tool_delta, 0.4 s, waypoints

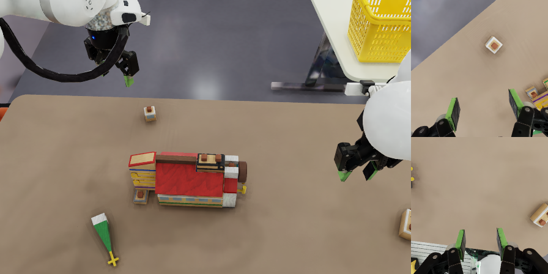R 307 588 373, -8 100 0, 99 8 10, 51. L -233 599 677, -1 100 0, 87 0 -49, 76. Camera 778, 0 78 62, 100 0 0

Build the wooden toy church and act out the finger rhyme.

R462636560493500548501 L500500500500500500499
